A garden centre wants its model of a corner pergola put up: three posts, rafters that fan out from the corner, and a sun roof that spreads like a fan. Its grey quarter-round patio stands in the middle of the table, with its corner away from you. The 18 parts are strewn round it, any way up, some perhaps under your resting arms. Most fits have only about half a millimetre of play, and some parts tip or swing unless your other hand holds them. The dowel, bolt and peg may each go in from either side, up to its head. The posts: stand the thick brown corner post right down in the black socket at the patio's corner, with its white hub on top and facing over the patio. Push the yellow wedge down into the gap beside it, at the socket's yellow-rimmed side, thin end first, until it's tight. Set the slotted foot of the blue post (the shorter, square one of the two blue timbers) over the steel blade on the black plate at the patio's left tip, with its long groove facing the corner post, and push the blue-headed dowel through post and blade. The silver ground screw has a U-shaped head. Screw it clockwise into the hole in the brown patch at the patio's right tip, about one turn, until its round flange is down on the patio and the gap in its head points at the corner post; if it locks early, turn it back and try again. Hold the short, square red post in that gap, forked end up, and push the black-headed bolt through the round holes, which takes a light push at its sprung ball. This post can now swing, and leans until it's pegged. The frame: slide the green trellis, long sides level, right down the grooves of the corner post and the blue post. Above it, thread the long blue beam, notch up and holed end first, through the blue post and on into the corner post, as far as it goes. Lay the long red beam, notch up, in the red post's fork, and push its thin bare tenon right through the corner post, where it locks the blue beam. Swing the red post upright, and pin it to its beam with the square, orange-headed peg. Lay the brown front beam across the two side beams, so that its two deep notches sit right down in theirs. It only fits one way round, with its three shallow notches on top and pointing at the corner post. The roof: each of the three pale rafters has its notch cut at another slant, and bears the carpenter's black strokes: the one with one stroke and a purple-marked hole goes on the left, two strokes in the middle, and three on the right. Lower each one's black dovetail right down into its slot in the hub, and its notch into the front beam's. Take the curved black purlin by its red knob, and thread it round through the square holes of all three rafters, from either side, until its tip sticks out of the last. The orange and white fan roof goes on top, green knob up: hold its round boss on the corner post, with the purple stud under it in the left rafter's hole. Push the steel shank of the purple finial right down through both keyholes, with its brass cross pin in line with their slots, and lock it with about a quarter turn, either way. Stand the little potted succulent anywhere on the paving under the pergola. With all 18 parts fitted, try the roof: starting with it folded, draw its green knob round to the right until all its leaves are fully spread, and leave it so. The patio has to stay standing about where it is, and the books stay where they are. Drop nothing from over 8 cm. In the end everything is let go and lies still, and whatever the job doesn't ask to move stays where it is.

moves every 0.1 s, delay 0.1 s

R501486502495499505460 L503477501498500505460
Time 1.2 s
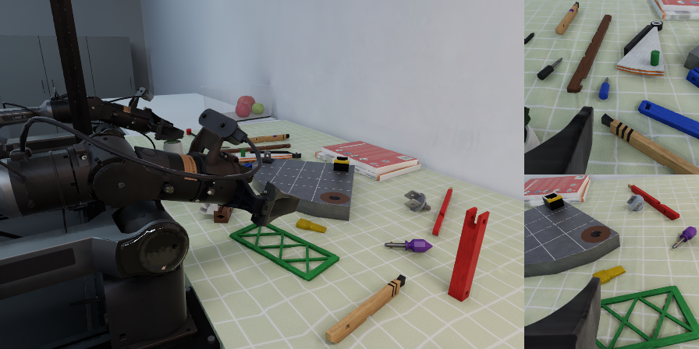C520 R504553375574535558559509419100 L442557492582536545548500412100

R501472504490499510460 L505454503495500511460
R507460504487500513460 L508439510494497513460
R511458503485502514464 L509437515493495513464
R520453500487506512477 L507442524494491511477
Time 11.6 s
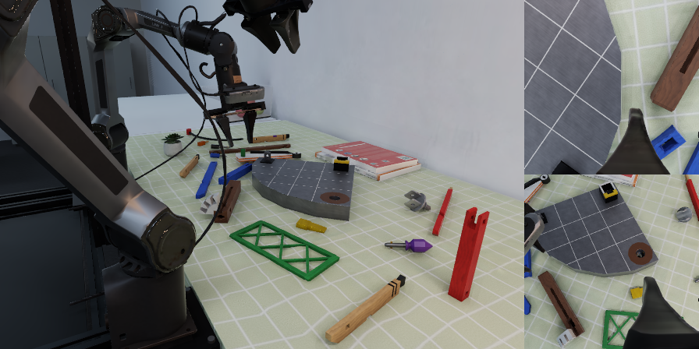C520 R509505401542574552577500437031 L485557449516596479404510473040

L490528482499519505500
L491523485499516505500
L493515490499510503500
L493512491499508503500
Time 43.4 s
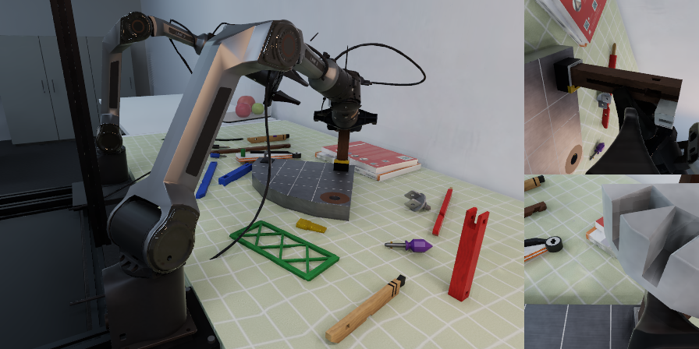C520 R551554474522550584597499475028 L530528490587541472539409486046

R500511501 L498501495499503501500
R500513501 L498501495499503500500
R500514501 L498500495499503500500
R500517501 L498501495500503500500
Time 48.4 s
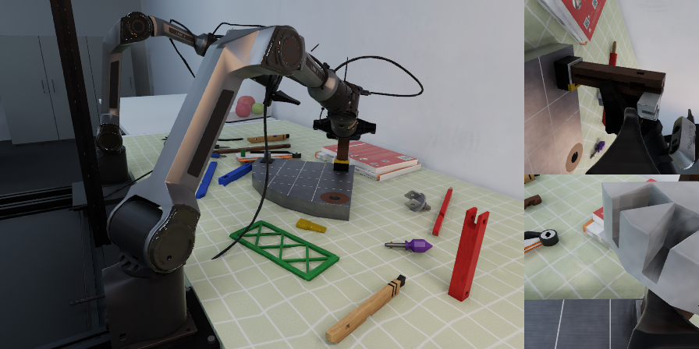C520 R551559475523550583596500473028 L530528490586541471539409486046

R498501501 L498501497
R499501502 L498501497
R499501502 L499501497
R500501501 L498501497
L498501497
R501501501 L499501497
R502501500 L499501497
R502501499 L498501497
R503501499 L498501497
R503501498 L499501497
R502500498 L499501497
R502500497 L498501497
R501500497 L498501497
R501501497 L498501497
R500501497 L499501497
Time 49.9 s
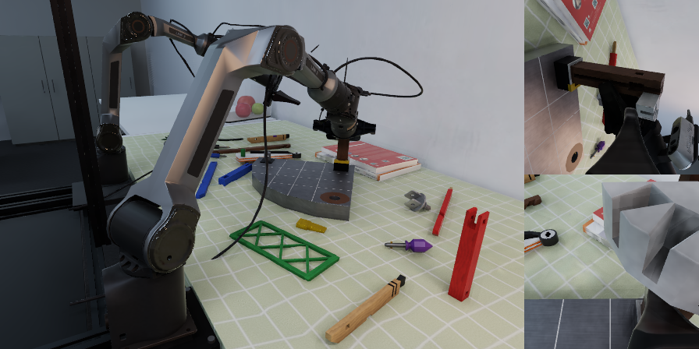C520 R551559475523549584596499474028 L530528490586541471539409486046

R499501497 L498501497
R499501498 L499501497
R499501498 L499501498
R498500499 L499501498
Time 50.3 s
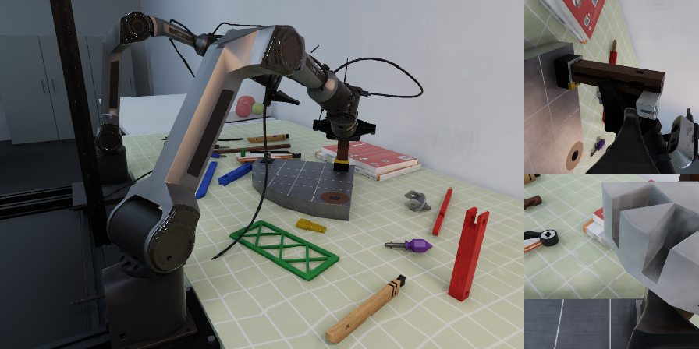C520 R551559475523549584596499474028 L529528490586541470539409485046

R498501499 L499500498
R499502500 L499501498
R499502500 L499501498
R499502500 L499500498
R499502500 L499501498
R499502500 L499500498
R499502500 L499501498
R500502500 L499500498
R500502500 L499500498
L499500498
R500502500 L499500498
R500502500 L499500498
R500502500
hold
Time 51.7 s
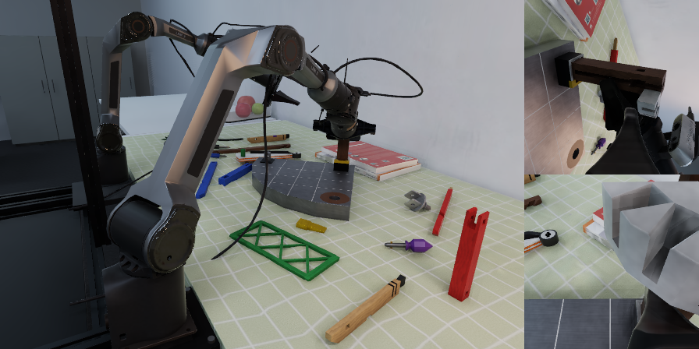C520 R551559475523549584596499474028 L529528489585542469539409485046

R499502500
hold
hold
R500501500500500500520
R500500500500500500520
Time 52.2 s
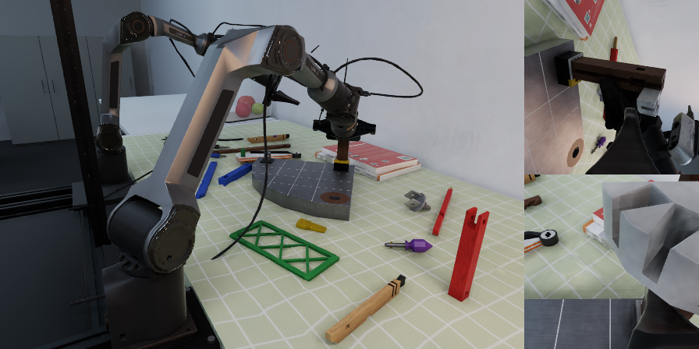C520 R551559475523549584596499474029 L529528489585542469539409485046

R500500500500500500516
R500491500
R499479495503500498500
R498474488503500498500
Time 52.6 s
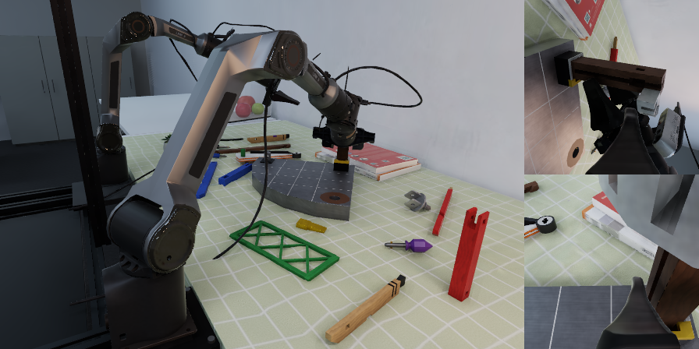C520 R551565474522552582596501474046 L529528489585542469539409485046

R494469481503499497500
R492462478503498497500
R480468485500492494500
R469477492496486492500
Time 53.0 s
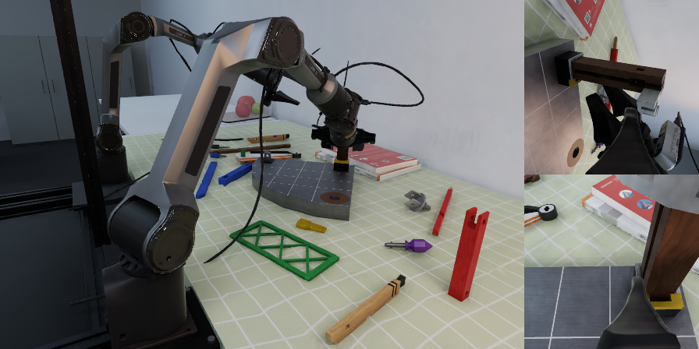C520 R549563467522554581597500474046 L529528489585542469539409485046

R463486494493481490500
R460491494491479490500
R461492492491480490500
R462492489491481491500
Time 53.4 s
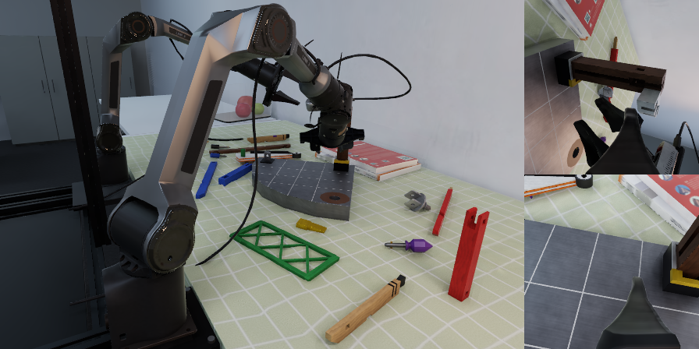C520 R540565464513561578599491491046 L529528489585542469539409485046

R465493486490481491500
R467494484490481491500
R469495481489482491500
R471496479489482491500
